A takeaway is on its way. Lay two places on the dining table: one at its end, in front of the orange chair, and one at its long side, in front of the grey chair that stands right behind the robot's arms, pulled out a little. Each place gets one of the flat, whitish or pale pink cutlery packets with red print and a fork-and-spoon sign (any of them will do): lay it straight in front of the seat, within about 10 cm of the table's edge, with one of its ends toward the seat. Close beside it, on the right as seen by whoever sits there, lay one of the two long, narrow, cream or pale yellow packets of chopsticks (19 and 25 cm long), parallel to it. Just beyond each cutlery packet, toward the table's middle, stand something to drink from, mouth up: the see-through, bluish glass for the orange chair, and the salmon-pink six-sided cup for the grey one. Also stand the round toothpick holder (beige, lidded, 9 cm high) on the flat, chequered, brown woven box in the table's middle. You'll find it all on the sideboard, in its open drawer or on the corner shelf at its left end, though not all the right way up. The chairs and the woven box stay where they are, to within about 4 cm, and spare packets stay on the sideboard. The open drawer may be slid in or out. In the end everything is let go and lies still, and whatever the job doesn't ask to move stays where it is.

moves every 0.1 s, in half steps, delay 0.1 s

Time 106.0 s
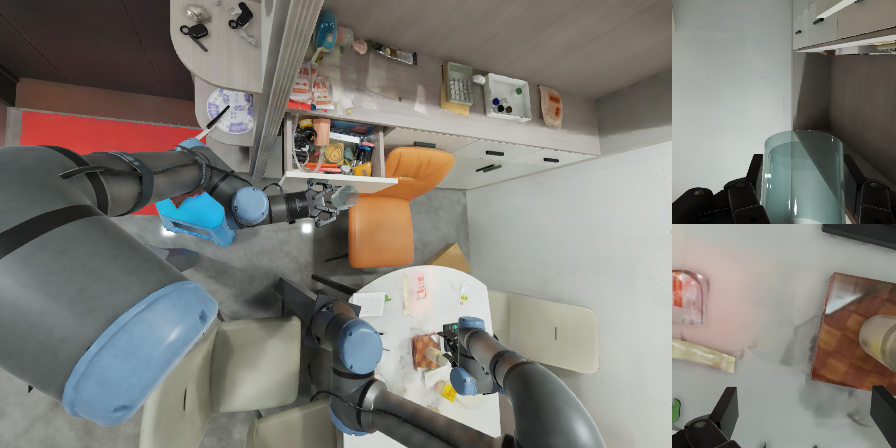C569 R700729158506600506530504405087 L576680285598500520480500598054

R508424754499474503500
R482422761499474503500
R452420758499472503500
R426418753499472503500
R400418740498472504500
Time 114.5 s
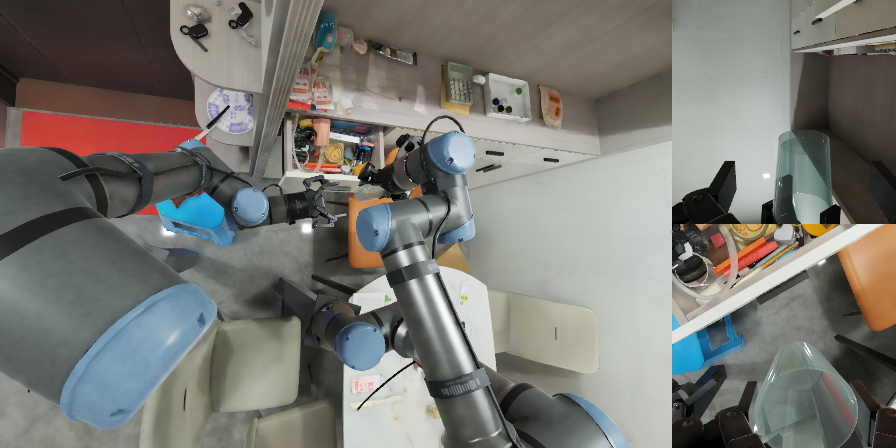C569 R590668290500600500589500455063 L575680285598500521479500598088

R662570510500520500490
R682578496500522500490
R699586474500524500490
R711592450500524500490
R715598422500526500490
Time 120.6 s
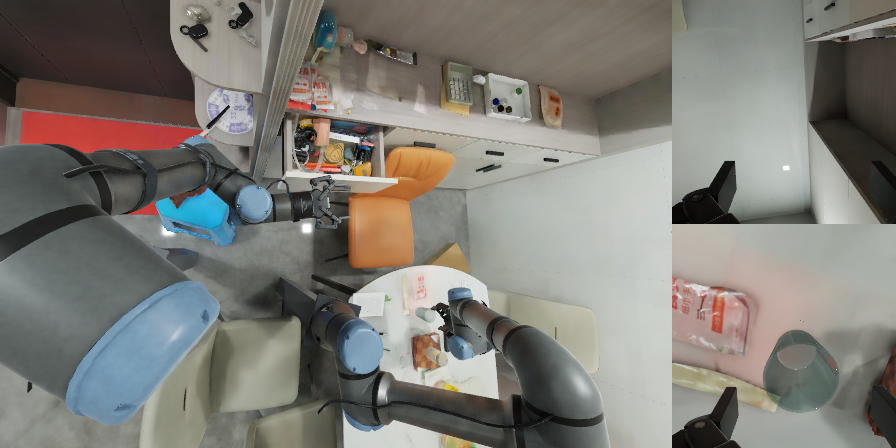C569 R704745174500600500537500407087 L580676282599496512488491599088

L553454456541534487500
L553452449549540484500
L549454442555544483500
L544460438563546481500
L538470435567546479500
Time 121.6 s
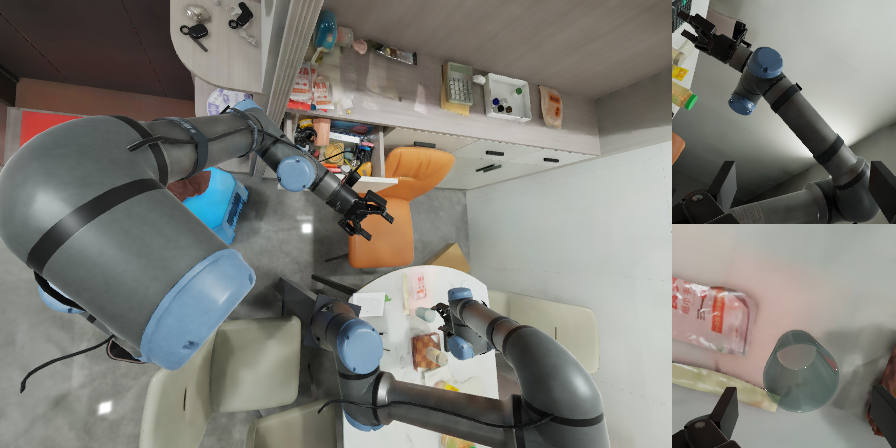C569 R704745174500600500537500407087 L597662258577494437526412539088

L499550487584552468500
L496560505584554468500
L497568525585554470500
L497570546581554472500
L500570566580550473500
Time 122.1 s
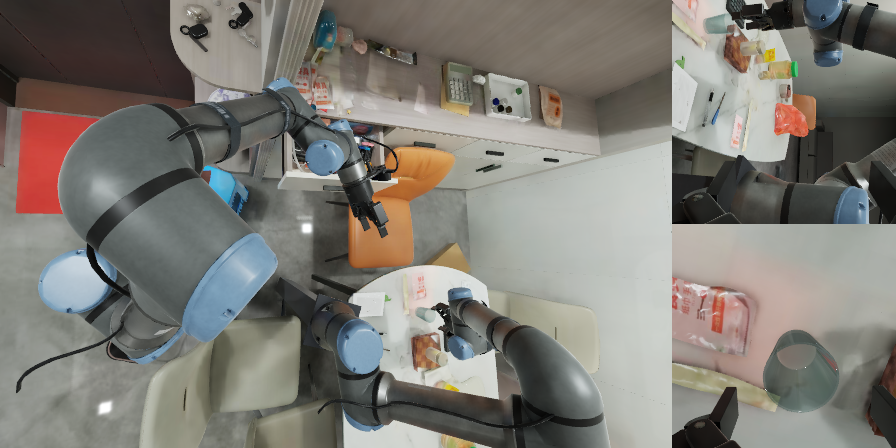C569 R704745174500600500537500407087 L597672257550525417507404475088

L505568581577550477500
L507562594574548479500
L514554604571546483500
L515544610567542483500
L519534612563538488500
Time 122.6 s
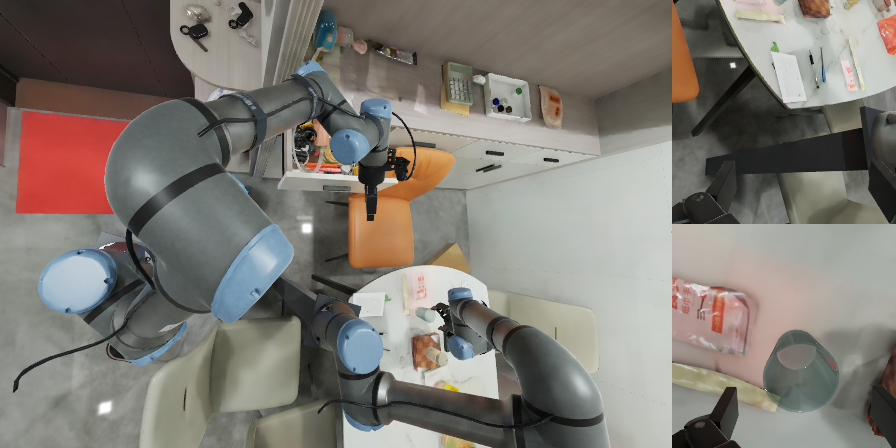C569 R704745174500600500537500407087 L598687278526570433468441426088

L518524611557536489500
L519514605550532493500
L517508595544528495500
L516502581537522496500
L513500564531516498500
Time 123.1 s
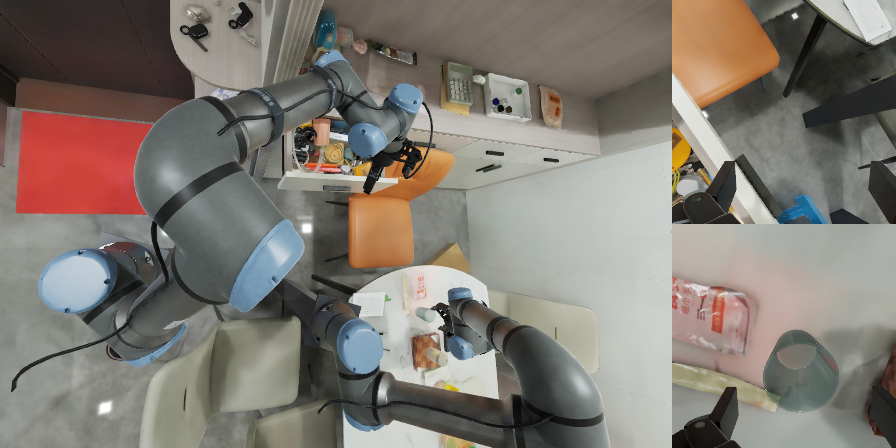C569 R704745174500600500537500407087 L602691301518590461445477420088

L510500548522512498500
L506502529512506500500
L504502514
L501502506
hold
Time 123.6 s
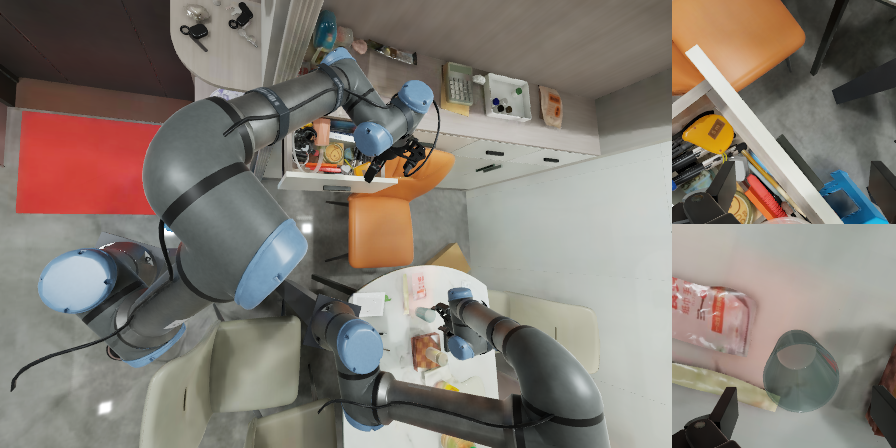C569 R704745174500600500537500407087 L604691309517595472439488422088

L498504501
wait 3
L499508505504502502500
L492524519508508509500
L482548536515516517500
L472570554520524525500
L461586570526532531500
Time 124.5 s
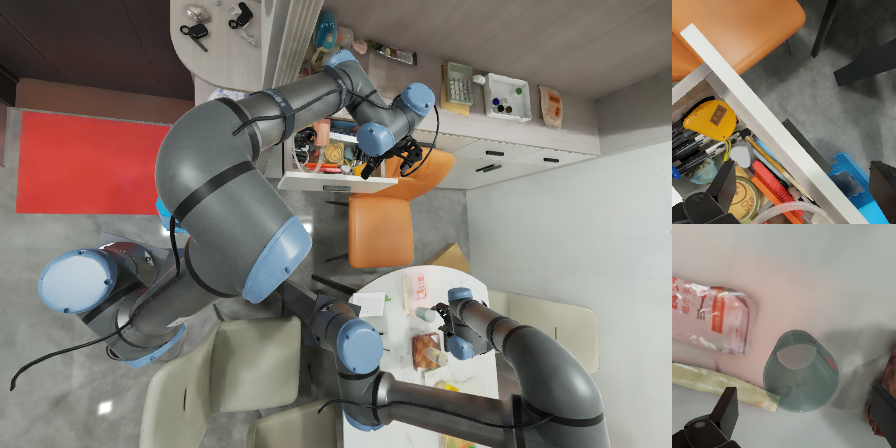C569 R704745174500600500537500407087 L602696314508597477435488425088

L455590583528538539500
L448592592530544545500
L448586596528548551500
L449578598528552553500
L453564596523552554500
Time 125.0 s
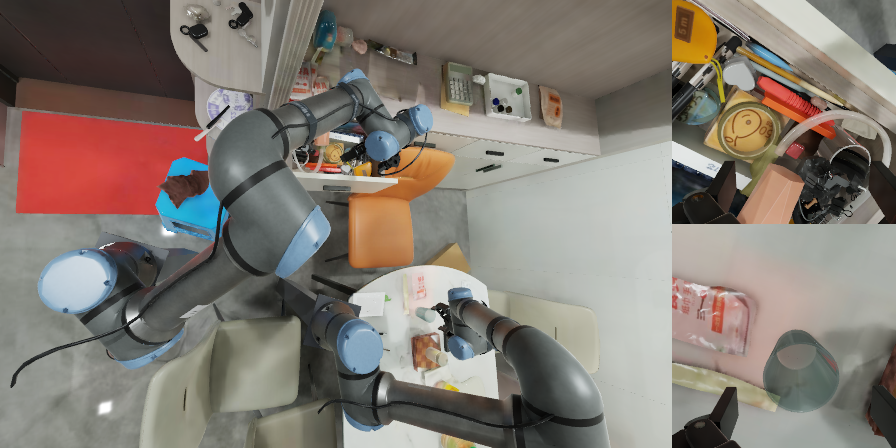C569 R704745174500600500537500407087 L590716334472596503419478445088

L460554592520550553500
L469540584518546550500
L479530573516542546500
L487520559513536541500
L494514544508526533500
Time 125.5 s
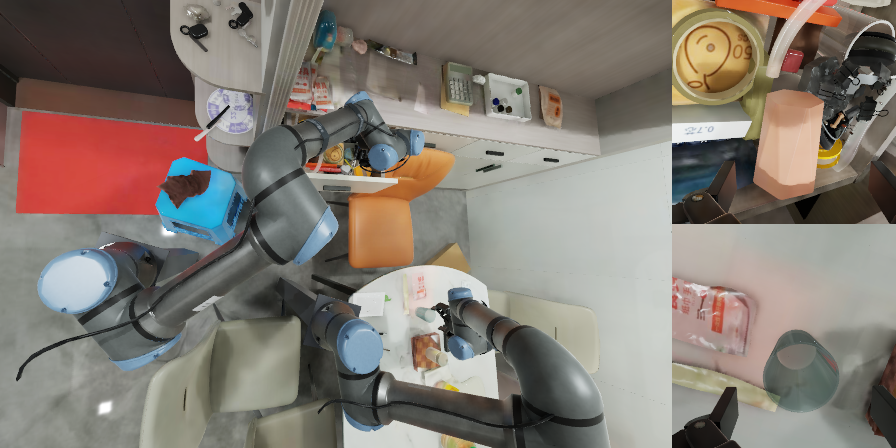C569 R704745174499600500537500407087 L583726352445578530417454469088

L498508524505516520500
L499504510502508508500
hold
hold
L503494501
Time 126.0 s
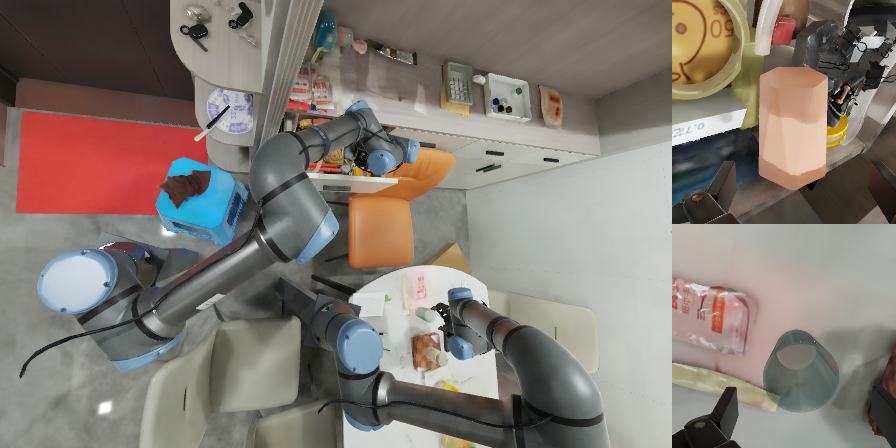C569 R704745174499600500537500407087 L582729358438568541422442477088

L503494501
L502496499
hold
hold
hold
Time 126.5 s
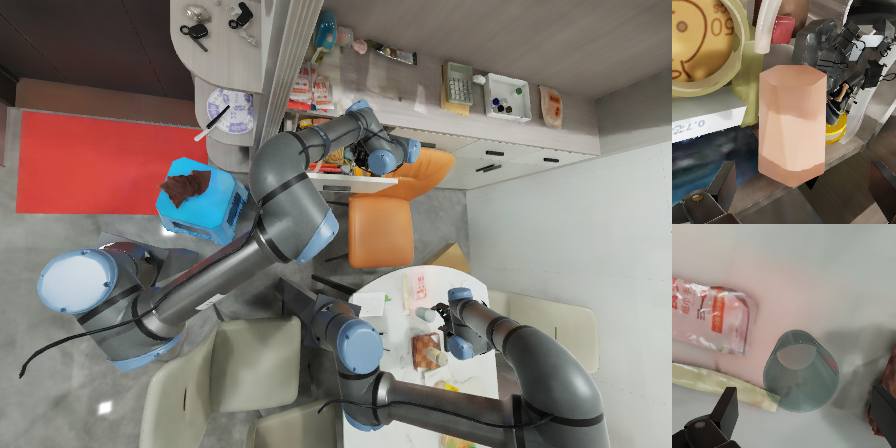C569 R704745174499600500537500407087 L582728358439568541421443477088

hold
L497506502498498501484
L492512507498498501484
L489518509497498499485
L486524508
L487522506497498502500
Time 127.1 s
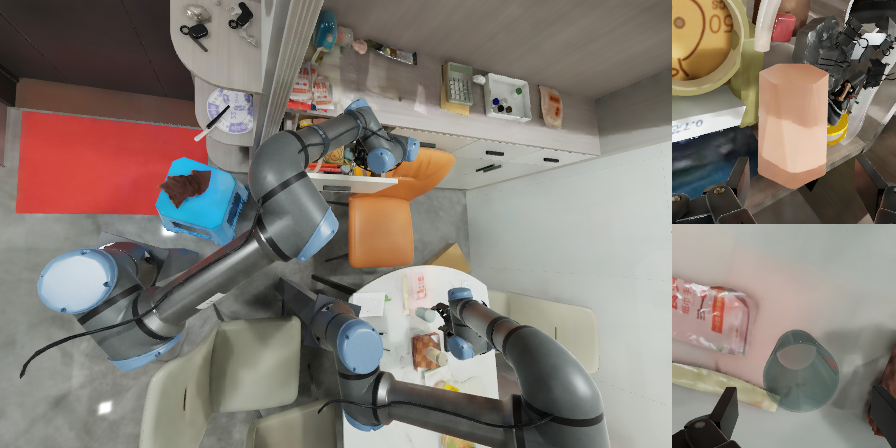C569 R704745174499600500537500407087 L581729359439568540421443477072

L490516506
L490516503
L490516503
L490516503
L491516505
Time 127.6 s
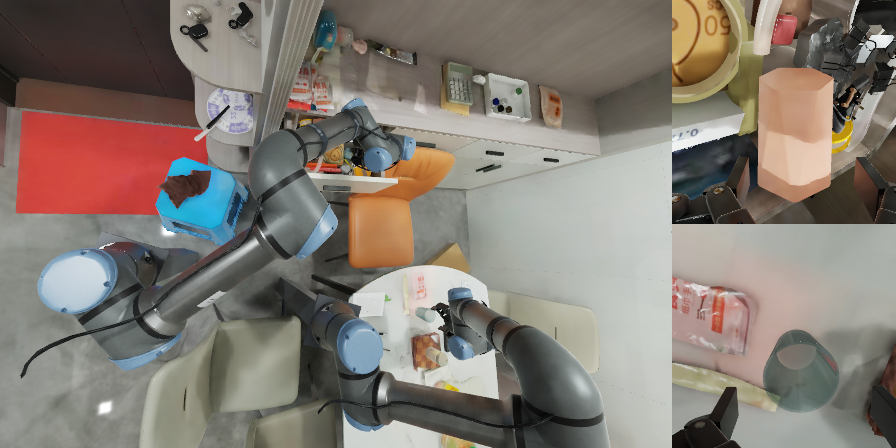C569 R704745174499600500537500407087 L579732360438568539422442477072

L493514504498500501500
L493514504
L492512502
L492514502497498499500
L494512501
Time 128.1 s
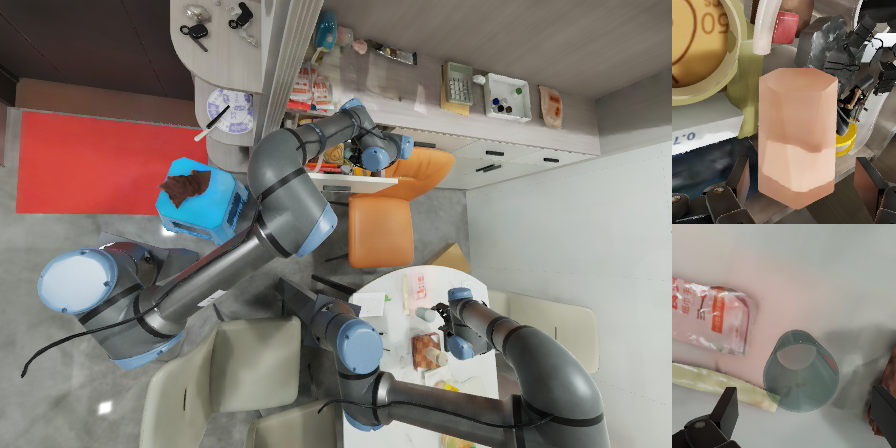C569 R704745174499600500537500407087 L578733361438568539422442477072

L495510503
L496510500
L494512501
L494512501
L494512501
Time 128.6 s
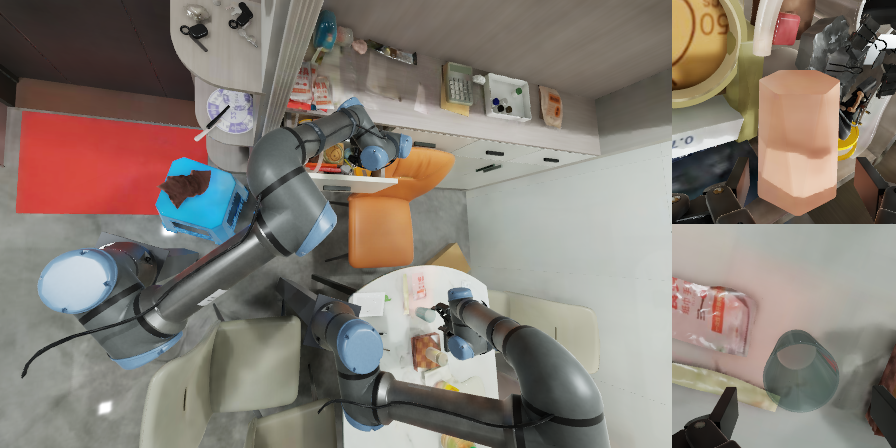C569 R704745174499600500537500407087 L577734361438569538422442477072

L494512501
L494512501498500504500
L495512503
L495510503
L495508503
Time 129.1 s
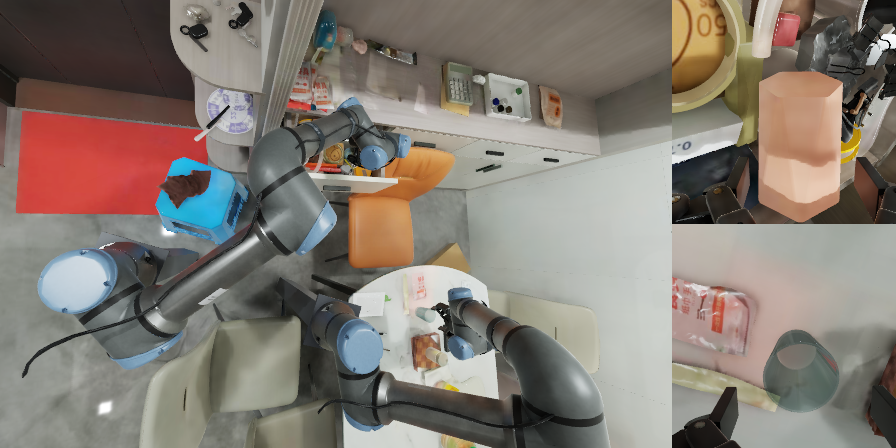C569 R704745174499600500537500407087 L577736361437568537423441478072

L496506500
L496506500
L497506499
L498504501
hold
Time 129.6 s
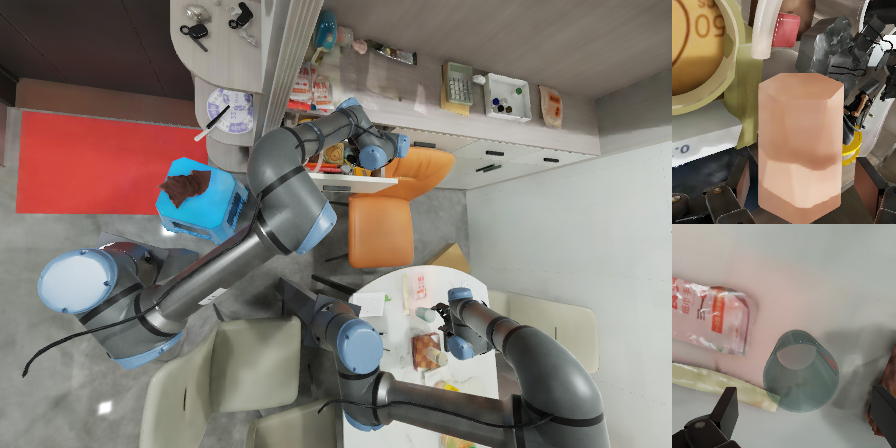C569 R704745174500600500537500407087 L576737362437568537423440478072

L498504501
L498504501
hold
L498504501
L498504501
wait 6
L497504502
L495506503
L490510503
L490510503
L490510503
L494506506
L495504503
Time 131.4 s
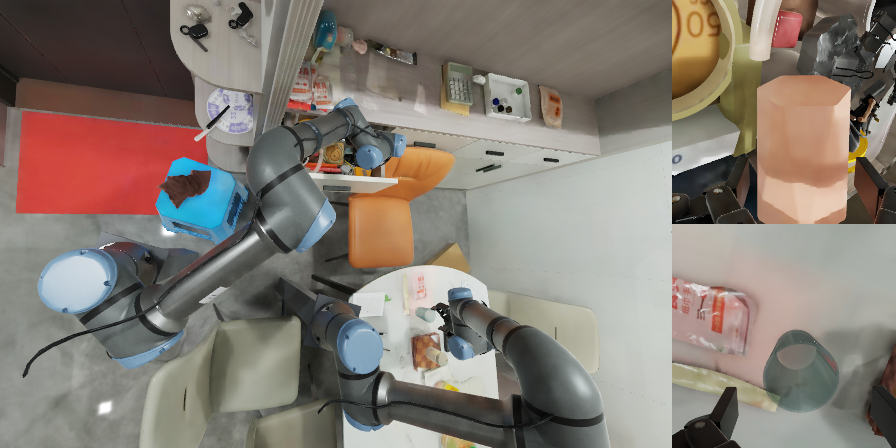C569 R704745174500600500537500407087 L574739363437568537423440478072

hold
hold
hold
L503496501501498497468
L503498501499498498468
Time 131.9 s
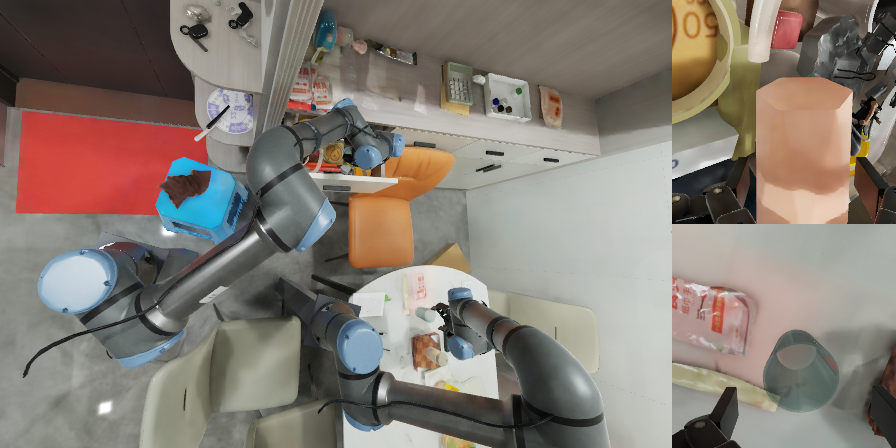C569 R704745174500600500537500407087 L574740363437568537423440478072

L503498501499500498469
L500498500500500500479
L500500500500500500479
L500498500502500499479
L505494497
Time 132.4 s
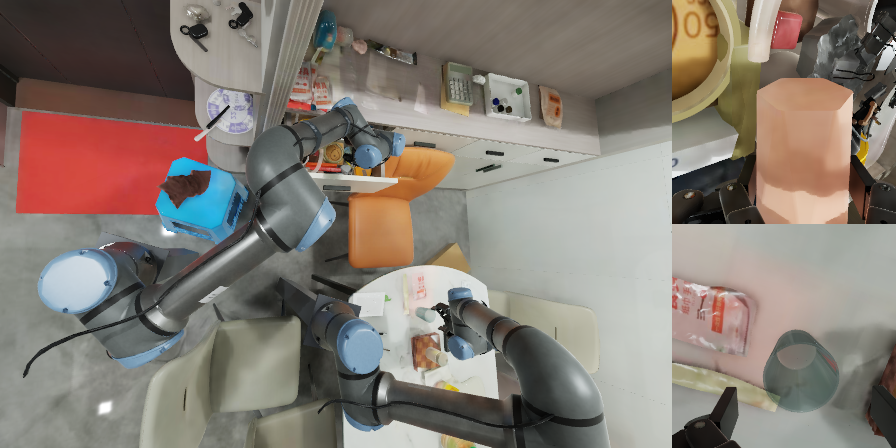C569 R704745174500600500537500407087 L574739363437568536423441478061

L507490496
L514482492
L514480489
L514480485
L515480482
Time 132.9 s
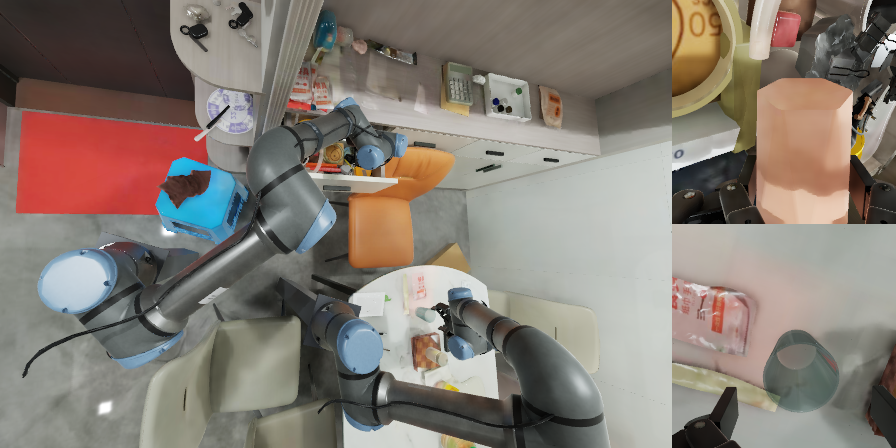C569 R704745174500600500537500407087 L575737362437568537423441478061

L515480482
L516480481
L516480481
L516480481
L513478483
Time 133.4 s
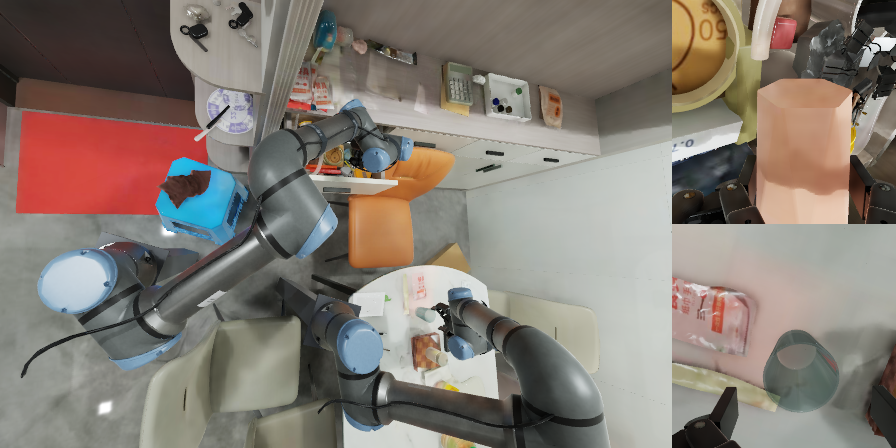C569 R704745174500600500537500407087 L578734358437568537423441478061

L513476483
L512474486
L511474487
L510474489
L510472489
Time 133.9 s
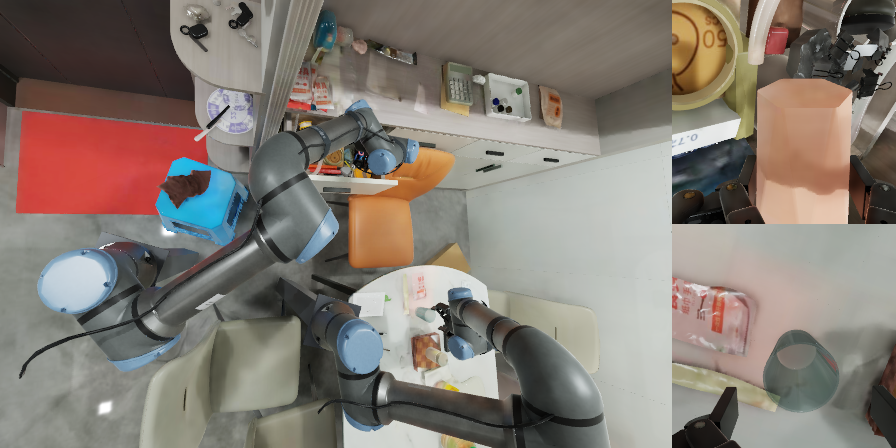C569 R704745174500600500537500407087 L580730355437568537423441478061

L508472490
L508470490
L508472490
L510472489
L508472490
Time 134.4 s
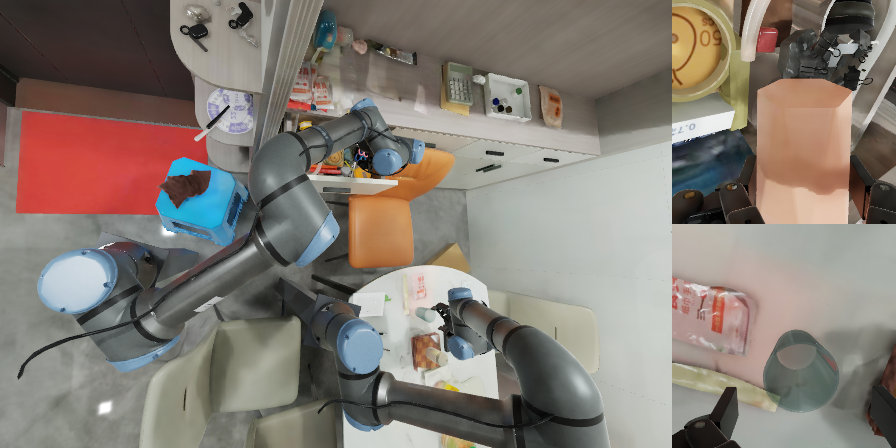C569 R704745174500600500537500407087 L581724353437568537423441478061

L508470490
L506480494
L504488495
L503496498
L503496498
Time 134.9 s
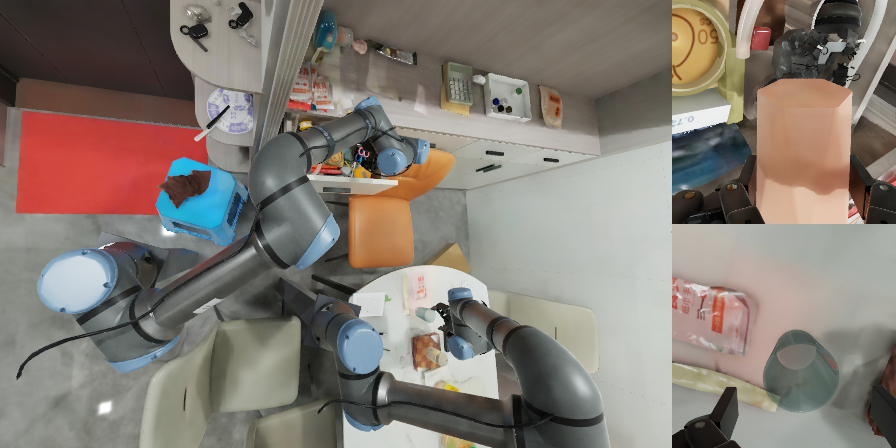C569 R704745174500600500537500407087 L582720352437568537423441478061

L503496498
hold
hold
L504496491500496496490
L511484475499486487490
L520464453498472473490
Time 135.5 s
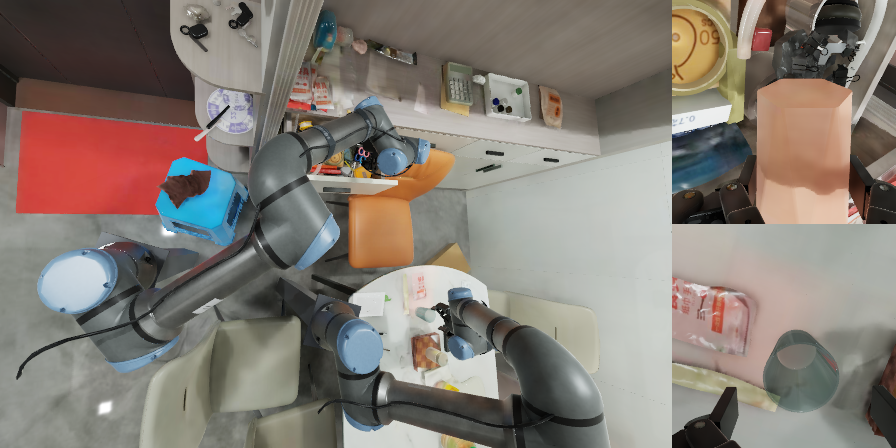C569 R704745174500600500537500407087 L583720351438569536422442476061

L534442428498458462490
L546422407497446453490
L557408389492438449490
L563392376487432447490
L567380371483430449490
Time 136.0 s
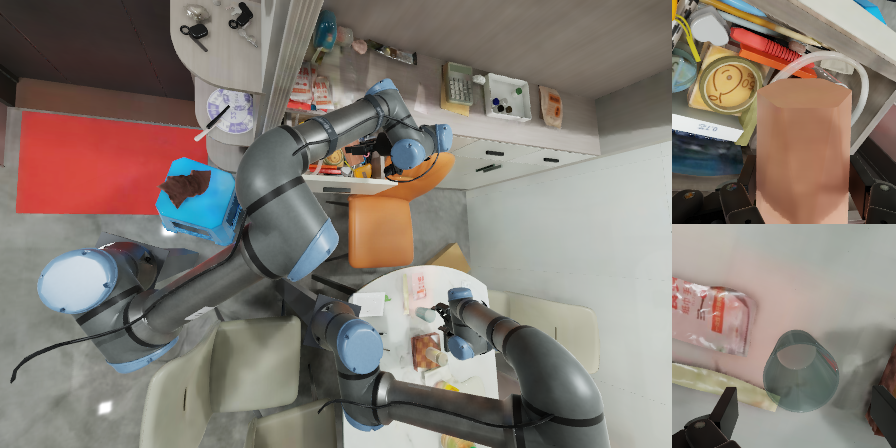C569 R704745174500600500537500407087 L592705332455588512422467448061

L565370372480432456490
L560372382480438463490
L552382396480448470490
L539404418482460478490
L525436448487476487490
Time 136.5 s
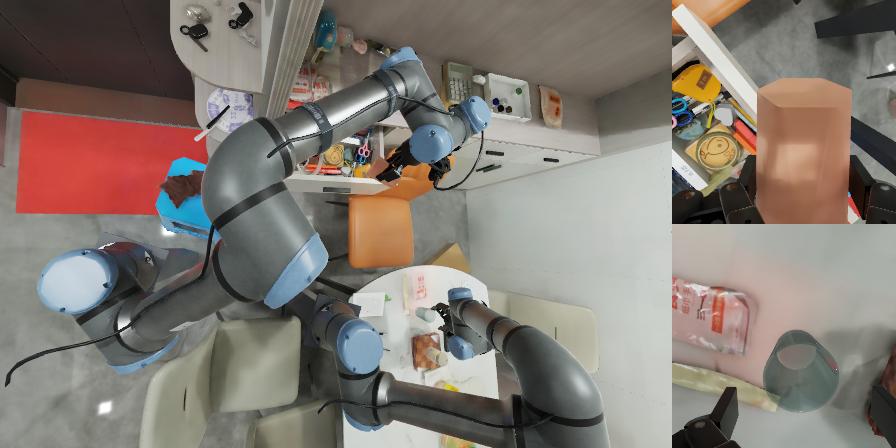C569 R704745174500600500537500407087 L605680307483597485445478420061

L511470475494488494490
L503490493
hold
hold
hold
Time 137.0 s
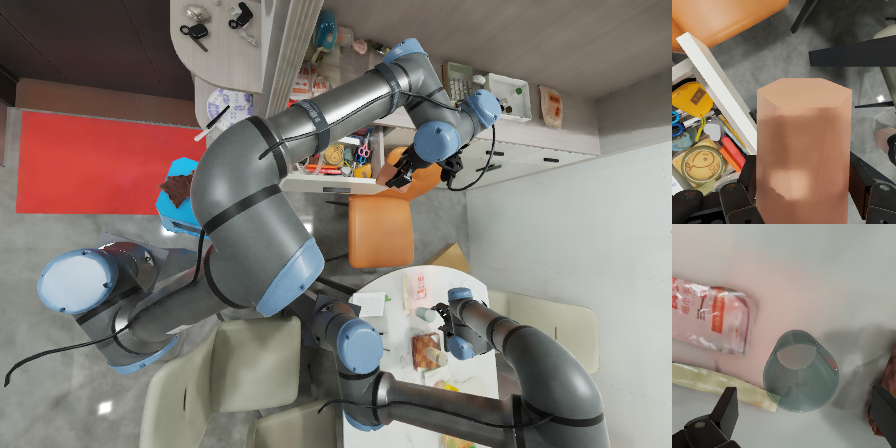C569 R704745174500600500537500407087 L608672301491597478453476415061

L501500495497498499490
L504504484493494500490
L508512467488486500490
L512522451480478502490
L518528433473470502490
L523528418465464505490
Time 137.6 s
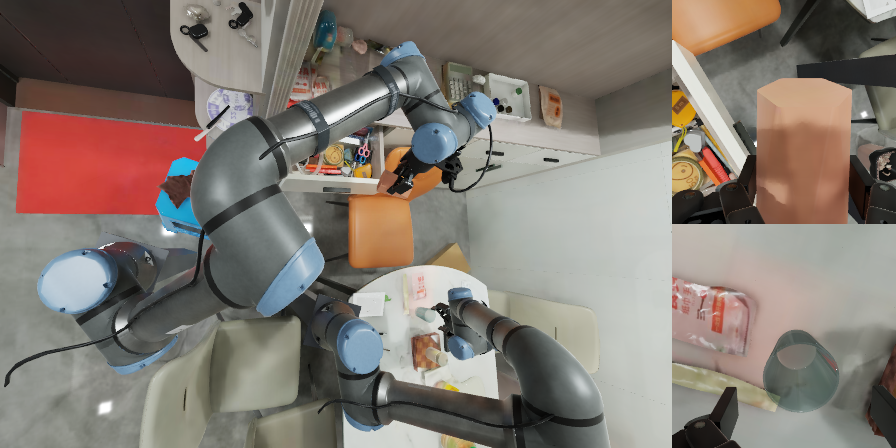C569 R704745174500600500537500407087 L609673296493596471459471414061

L526530407461456509490
L531524400454450513490
L535520395450446518490
L539512395445444521490
L544504399441442526490
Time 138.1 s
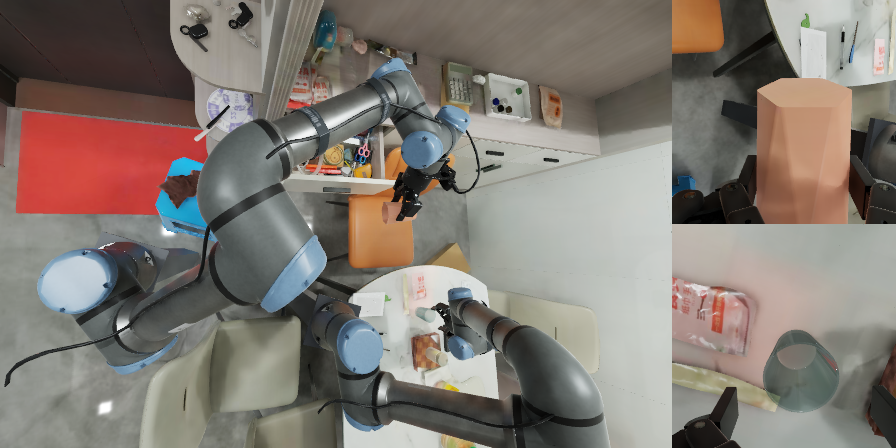C569 R704745174500600500537500407087 L616678275502581442492442419061

L547496404437440531490
L552488415436440536490
L556482426433440540490
L559478443430442542490
L561476458428446543490
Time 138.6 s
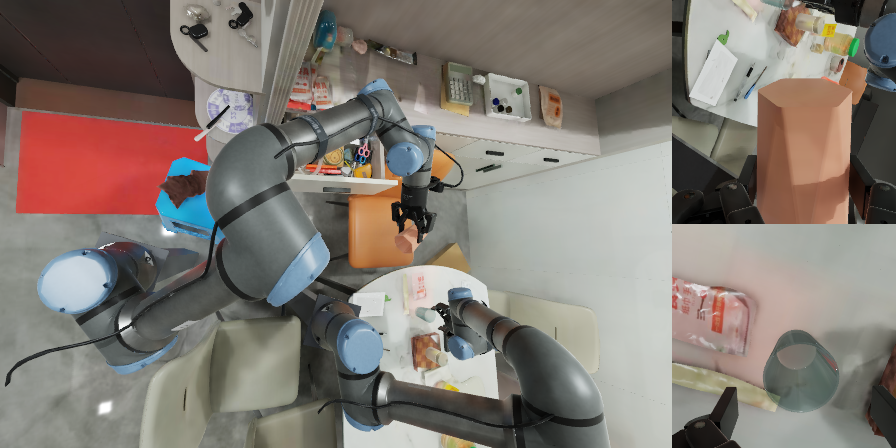C569 R704745174500600500537500407087 L628675253524544413544416469061

L560476476427448546490
L560480492427452546490
L557484505426456544490
L556488520429460541490
L550492528432464539490
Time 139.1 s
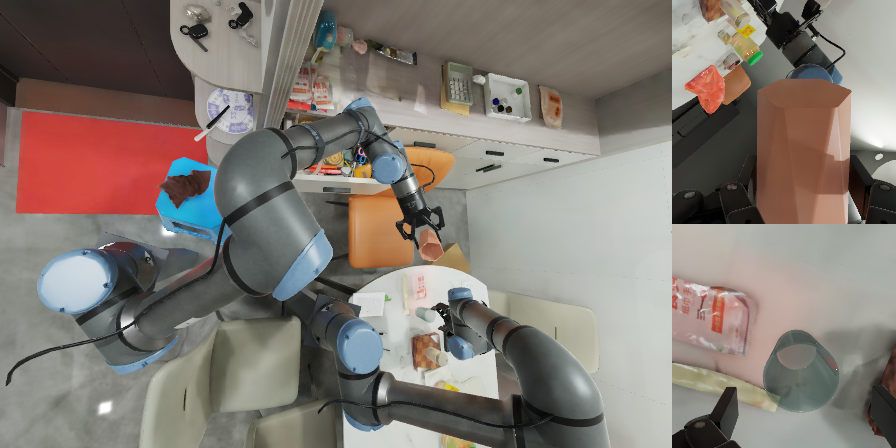C569 R704745174500600500537500407087 L641669250548509413569435531061

L544498534436468536490
L535504539440472532490
L532508541448476527490
L524512539455480522490
L518512534464484517490
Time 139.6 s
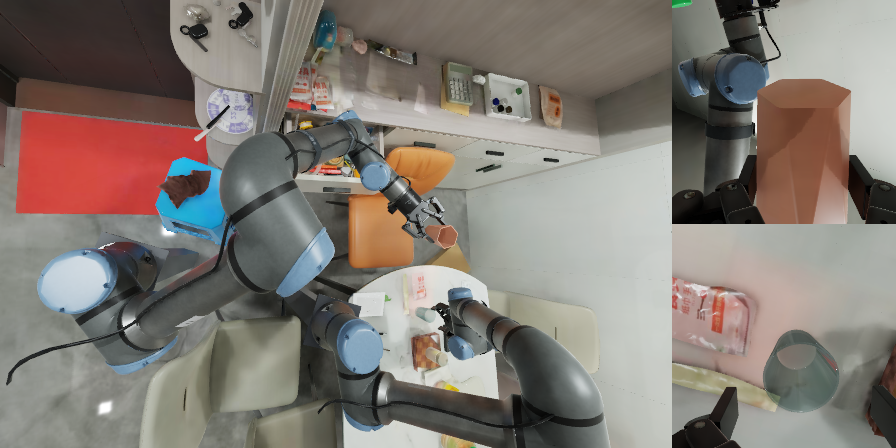C569 R704745174500600500537500407087 L651668258571483431567483572061

L513512525473488514490
L507510515484492508490
L503508505493496504490
L500506500
L502504499
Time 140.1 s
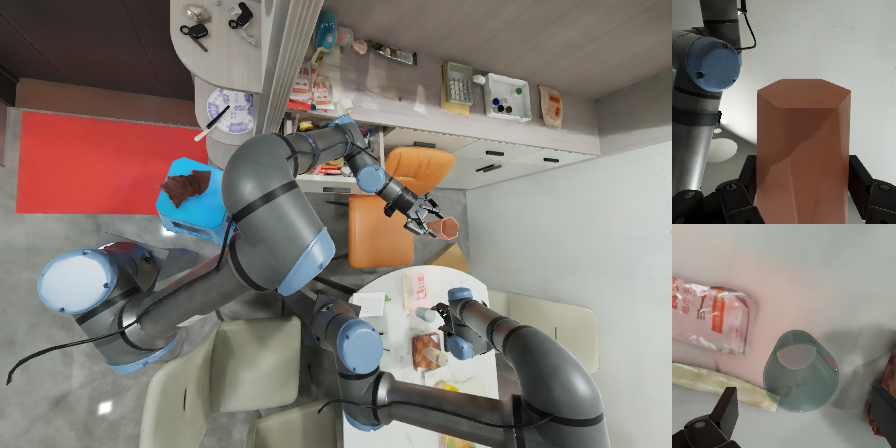C569 R704745174500600500537500407087 L653669263577479440562500579061

hold
hold
L500504500
L500504500
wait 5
R504490511
R515464545
R526424594
R530384643
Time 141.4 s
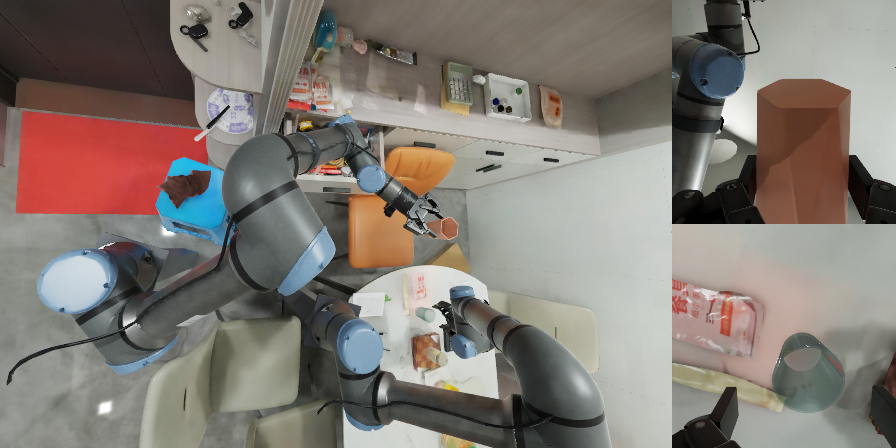C569 R705741179499600500537500407087 L653670263577479440562500579061

R517348679
R495324701
R465306710
R438298703
R410302680
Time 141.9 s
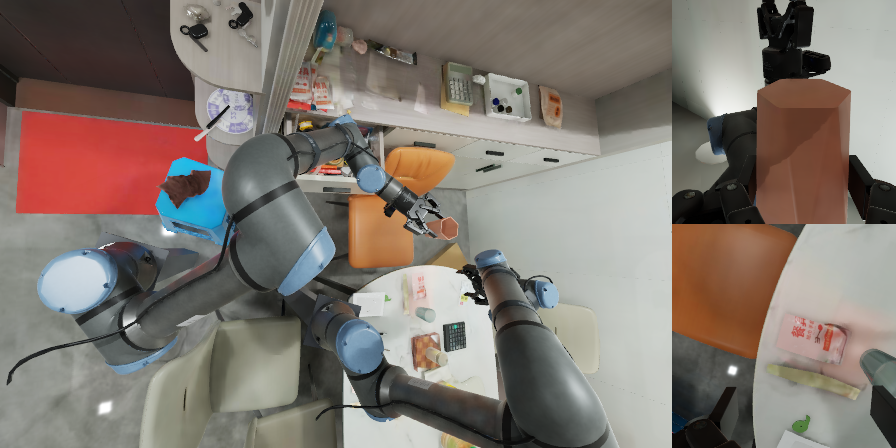C569 R706709215499600499537500407087 L653670263577479440562500579061

R396318649
R396344614
R412380579
R442424547
R473466521
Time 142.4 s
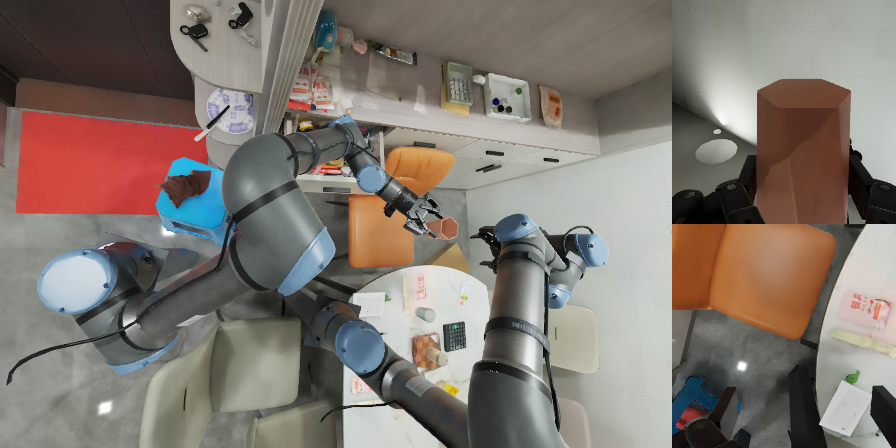C569 R684669248500600500537500407087 L653670263577479440562500579061

R494492506
hold
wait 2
R465484523
R387454564
R315430588
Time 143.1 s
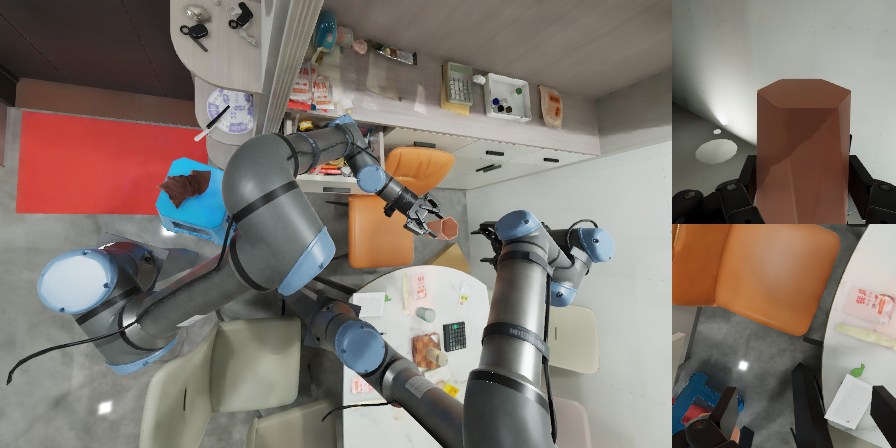C569 R681666250500600500537500407087 L653670263577479440562500579061

R325436570
R405468532
R472492508
hold
hold
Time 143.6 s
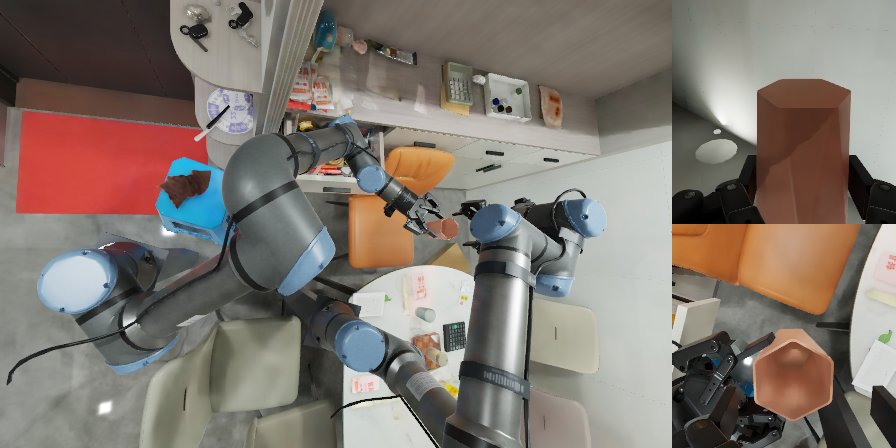C569 R653656263500600500537500407087 L653670263577479440562500579061

hold
R498512501
R497524502
R498534504
R498534504
R498532504
R496532505
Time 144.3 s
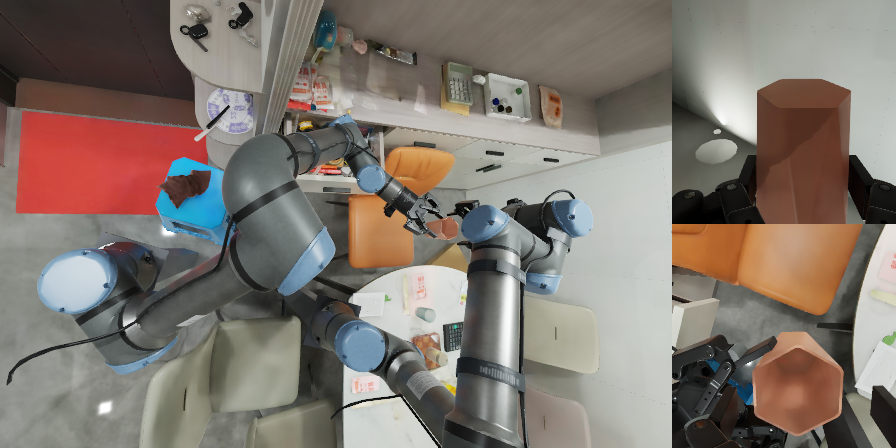C569 R653661263500600500537500407087 L653670263577479440562500579061

R496534505
R496532505
R498518501
R500506500
R500500500500502500460
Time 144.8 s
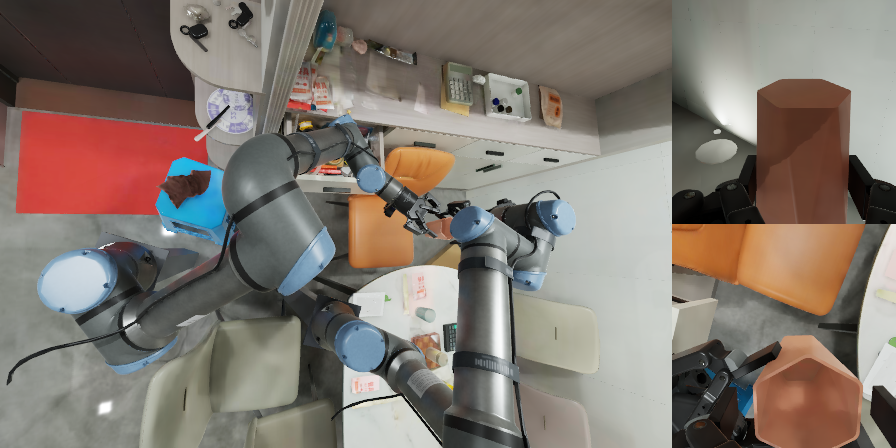C569 R652667264500600500537500407087 L653670263577479440562500579061

R500500500500502500460
R500502500500502500460
R500502500500500500469
R500502500500500500477
R500500500500500500477
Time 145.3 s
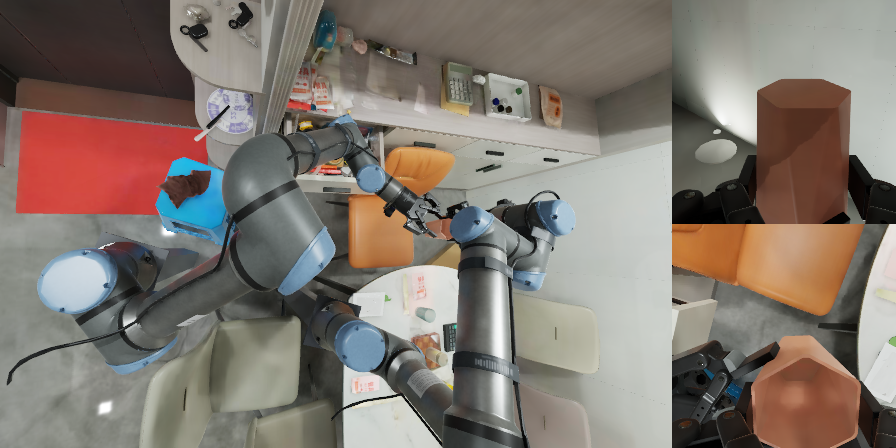C569 R652667264500600500536500407065 L653670263577479440562500579061

R500500500500500500477 L499498498500502500527
L499498498500502500527
L499498498500500500527
L500500500500500500519
R506498494 L501500502500500500507
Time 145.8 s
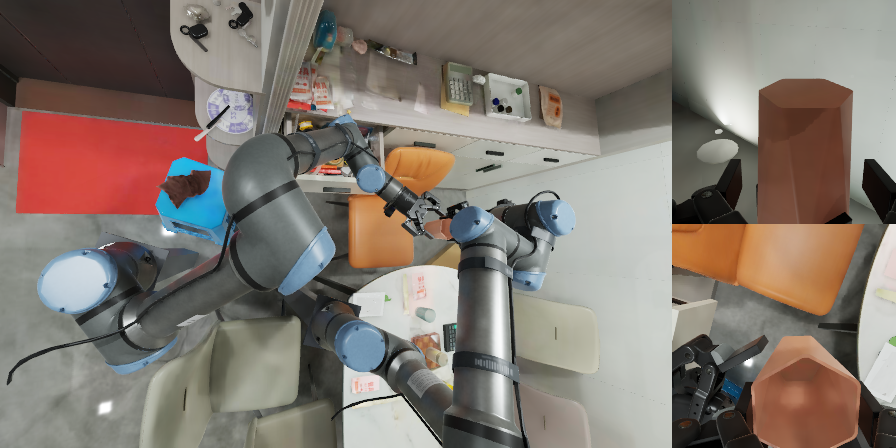C569 R652667264500600500536500407065 L653670263577479439562500578085

R513494490
R518490484
R518490487
R516492488
R514492489
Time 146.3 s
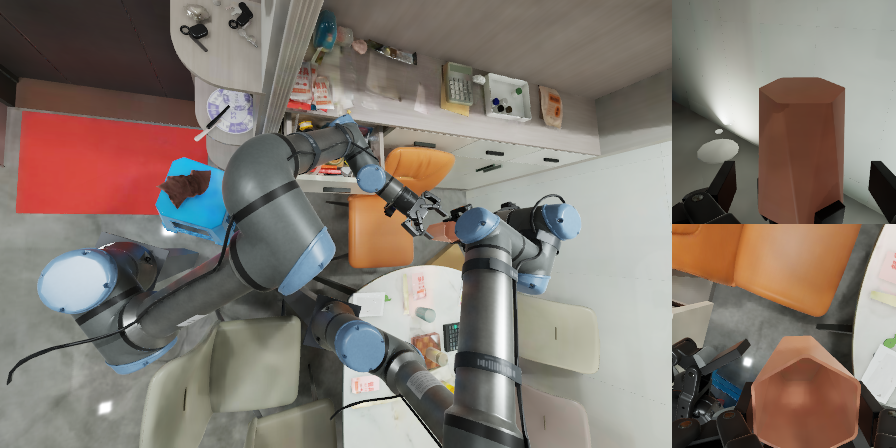C569 R655666262500600500536500407065 L653670263576479439562500578088

R513492490
R511494491
R510494494
R509494492
R509494492
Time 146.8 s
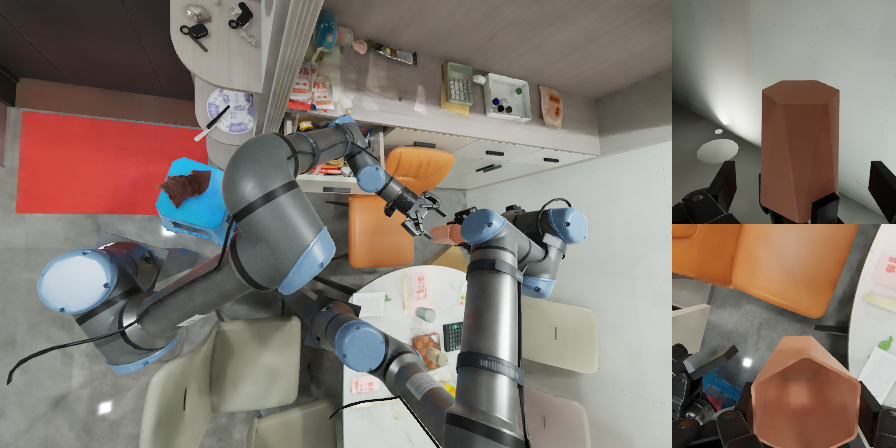C569 R657665260500600500536500407065 L653670263577479439562500578088

R508496493
R509494495
R507496496
R507496496
R505498497
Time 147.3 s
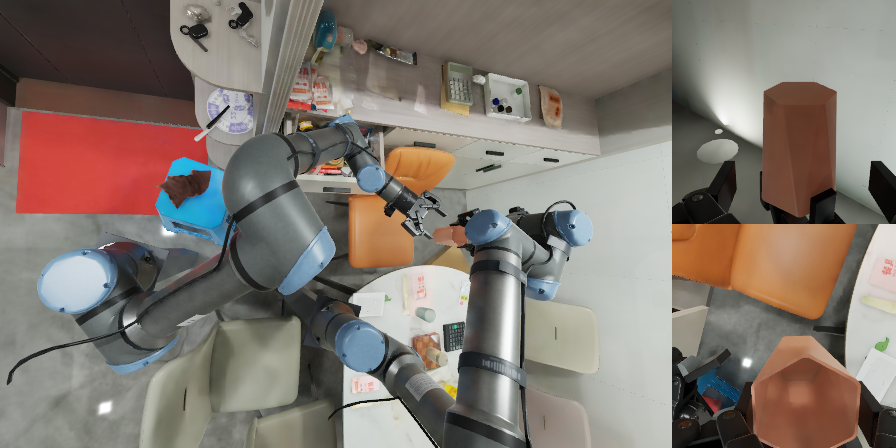C569 R659664259500600500536500407065 L653670263577479439562500578088

R505498497
R505498497
R504498495
R504496495
R504496495
